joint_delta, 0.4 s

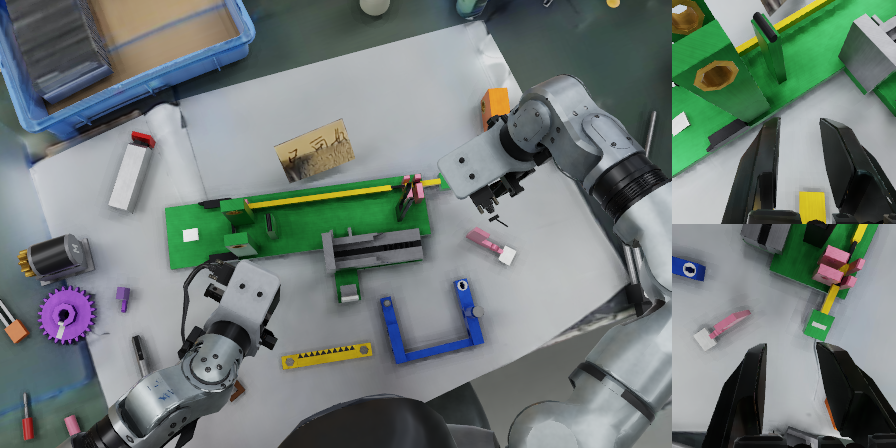R joints -87 -75 85 19 28 -6 77, 279 -215 89, -11 28 -95, 98 18 -6, 32. L joints -42 71 -44 -43 -83 43 31, 245 69 61, 55 -44 -71, -69 -72 -8, 25. Camera 155 4 824, 17 -5 -98, -30 -95 0

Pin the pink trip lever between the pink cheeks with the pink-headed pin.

R510486499502485427509501 L473542504533467549467501
